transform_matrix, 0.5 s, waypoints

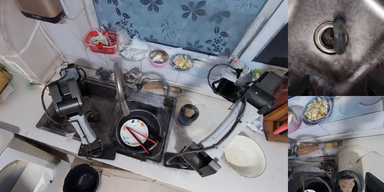R 264 -318 519, 74 18 -65, -11 -91 -39, 66. L 300 385 216, -1 1 -100, 46 -89 -1, 61. Camera -155 -16 1065, 52 3 -85, 11 -99 3
right matrix: 0.664 -0.112 0.740 0.264 -0.360 -0.915 0.184 -0.318 0.656 -0.389 -0.647 0.519; gripper: 0.066
left matrix: 0.887 0.462 -0.010 0.300 0.462 -0.887 0.007 0.385 -0.005 -0.011 -1.000 0.216; gripper: 0.061

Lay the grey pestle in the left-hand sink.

done
